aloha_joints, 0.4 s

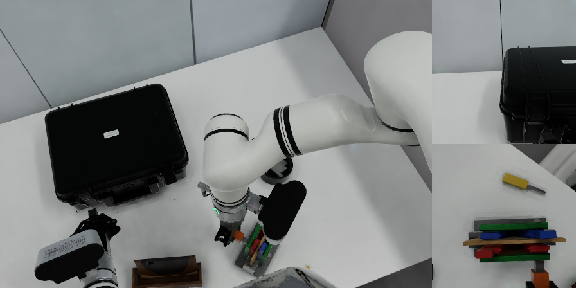R joints 68 97 -159 -70 -101 -65 29, 281 -94 92, -4 -4 -100, -62 79 0, 17. L joints -18 -113 158 70 54 -59 -116, 411 154 93, 87 2 -50, 2 -100 0, 0. Camera 90 12 841, 45 -17 -88, -35 -94 0
[-0.309, -1.980, 2.759, 1.224, 0.934, -1.029, -2.022, 0.00, 1.191, 1.698, -2.771, -1.219, -1.758, -1.141, 0.513, 0.27]

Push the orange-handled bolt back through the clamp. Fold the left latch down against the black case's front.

[-0.309, -1.980, 2.760, 1.224, 0.934, -1.029, -2.022, 0.00, 1.149, 1.671, -2.766, -1.298, -1.803, -1.151, 0.555, 0.23]
